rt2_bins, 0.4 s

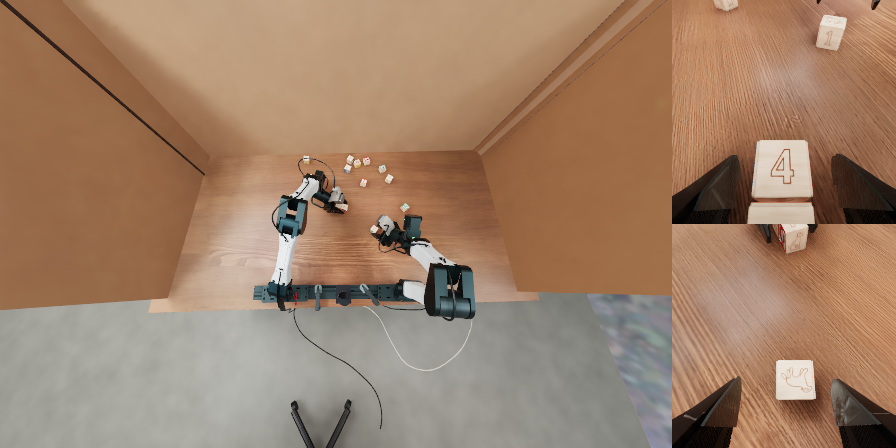R 279 -167 55, 44 58 -69, 78 -62 -2, 61. L 410 -11 23, -30 -83 -47, -95 32 3, 61. Camera 27 36 906, 32 -1 -95, -1 -100 1

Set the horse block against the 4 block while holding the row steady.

0 136 129 107 128 124 130 86 128 128 128 128 128 128 85
